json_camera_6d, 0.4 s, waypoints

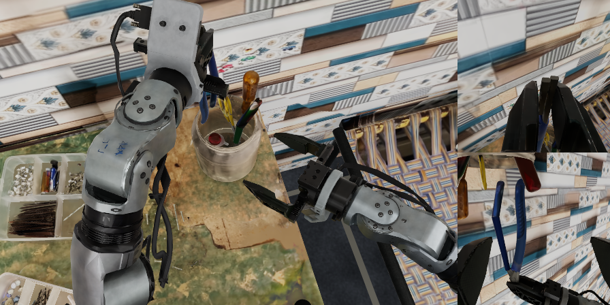R 53 12 629, -83 -41 39, -54 76 -35, 81. L -31 -147 542, 30 -71 64, 95 28 -14, 10. Camera 828, 0 -37 -93
{"right": {"position": [0.053, 0.012, 0.629], "rotation": [0.152, 0.500, 0.853, -0.542, 0.764, -0.351], "gripper": 0.081}, "left": {"position": [-0.031, -0.147, 0.542], "rotation": [0.079, -0.650, -0.756, 0.951, 0.277, -0.139], "gripper": 0.010}}

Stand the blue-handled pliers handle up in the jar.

{"right": {"position": [0.049, 0.014, 0.628], "rotation": [0.196, 0.418, 0.887, -0.516, 0.813, -0.269], "gripper": 0.081}, "left": {"position": [-0.031, -0.149, 0.536], "rotation": [0.087, -0.639, -0.764, 0.953, 0.278, -0.124], "gripper": 0.000}}
